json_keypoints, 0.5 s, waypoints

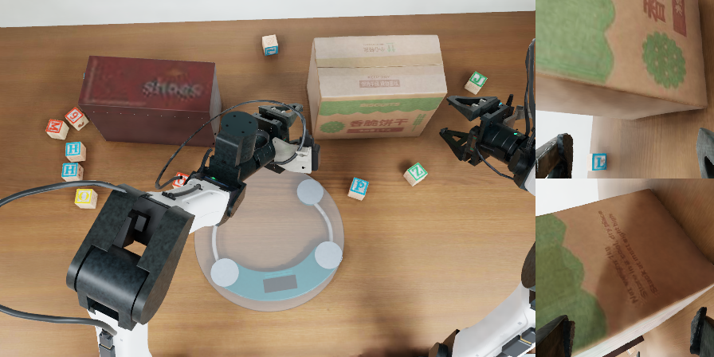R 449 -322 101, 72 57 -40, -46 -4 -89, 67. L 443 -35 94, 65 -67 -36, -53 -6 -84, 68. Camera 34 30 895, 36 -1 -93, -4 -100 0
{"right": {"points": [362.2, -390.0, 148.8, 468.6, -320.2, 139.3, 428.6, -323.8, 62.2]}, "left": {"points": [365.6, 45.1, 137.6, 419.8, -38.1, 57.1, 466.7, -32.9, 131.4]}}

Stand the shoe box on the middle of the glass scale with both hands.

{"right": {"points": [284.7, -317.9, 157.4, 368.4, -222.1, 145.2, 374.1, -276.0, 76.4]}, "left": {"points": [291.3, 111.2, 156.0, 344.6, 10.4, 98.3, 407.1, 63.7, 130.1]}}
